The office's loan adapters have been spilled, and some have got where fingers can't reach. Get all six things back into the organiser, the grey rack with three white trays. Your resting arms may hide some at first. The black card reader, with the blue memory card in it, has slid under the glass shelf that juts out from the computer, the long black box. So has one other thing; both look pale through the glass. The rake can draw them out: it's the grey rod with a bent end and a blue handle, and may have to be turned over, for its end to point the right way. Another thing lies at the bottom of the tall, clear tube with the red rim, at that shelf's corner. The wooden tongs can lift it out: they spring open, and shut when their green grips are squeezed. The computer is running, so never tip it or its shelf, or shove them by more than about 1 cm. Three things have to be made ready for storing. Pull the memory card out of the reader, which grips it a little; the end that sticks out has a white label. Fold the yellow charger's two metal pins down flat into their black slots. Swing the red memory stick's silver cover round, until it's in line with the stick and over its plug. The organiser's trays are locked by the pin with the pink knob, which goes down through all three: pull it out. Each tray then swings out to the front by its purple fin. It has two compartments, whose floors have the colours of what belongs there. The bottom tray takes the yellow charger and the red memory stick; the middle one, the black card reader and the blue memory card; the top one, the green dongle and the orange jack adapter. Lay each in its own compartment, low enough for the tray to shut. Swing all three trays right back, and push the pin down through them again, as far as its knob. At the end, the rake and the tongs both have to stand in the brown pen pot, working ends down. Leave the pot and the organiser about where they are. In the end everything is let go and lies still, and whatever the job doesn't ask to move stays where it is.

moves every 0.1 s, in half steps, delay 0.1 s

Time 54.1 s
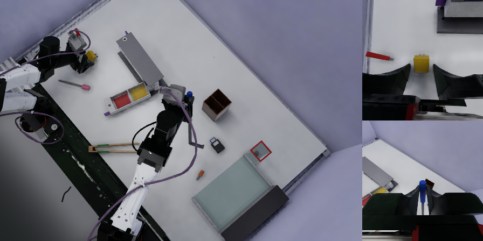C576 R504761335540523589591475466018 L399832399568553551561499421064

R530376487567538488490
R530378485569538487490
R530382485569538487490
R531392486567538488490
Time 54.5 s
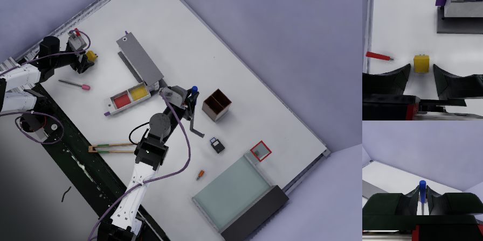C576 R509750336556499583582483444018 L399832399568553551561499421064

R533404492566538489490
R543424507553532492490
R553440515541524495490
R561446525530516496490
